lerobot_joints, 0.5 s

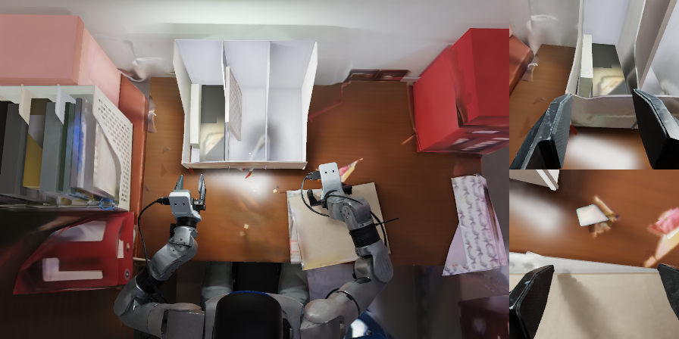R joints -43 -50 27 9 84 70 -29, 324 -199 32, 39 5 -92, 19 -98 2, 82. L joints -8 52 -14 -41 -65 22 47, 327 160 153, 97 -3 -25, 0 -99 11, 45. Camera 159 -3 1176, 19 0 -98, 1 -100 0
{"right_j1.pos": -43.5, "right_j2.pos": -49.6, "right_j3.pos": 26.5, "right_j4.pos": 9.2, "right_j5.pos": 84.3, "right_j6.pos": 69.9, "right_j7.pos": -28.6, "right_grip.pos": 100, "left_j1.pos": -7.7, "left_j2.pos": 51.9, "left_j3.pos": -14.2, "left_j4.pos": -40.8, "left_j5.pos": -64.6, "left_j6.pos": 22.1, "left_j7.pos": 46.5, "left_grip.pos": 55}

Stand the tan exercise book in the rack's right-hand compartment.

{"right_j1.pos": -42.6, "right_j2.pos": -49.0, "right_j3.pos": 28.4, "right_j4.pos": 10.2, "right_j5.pos": 81.4, "right_j6.pos": 67.3, "right_j7.pos": -25.8, "right_grip.pos": 100, "left_j1.pos": -7.7, "left_j2.pos": 51.9, "left_j3.pos": -14.2, "left_j4.pos": -40.8, "left_j5.pos": -64.6, "left_j6.pos": 22.0, "left_j7.pos": 46.5, "left_grip.pos": 55}
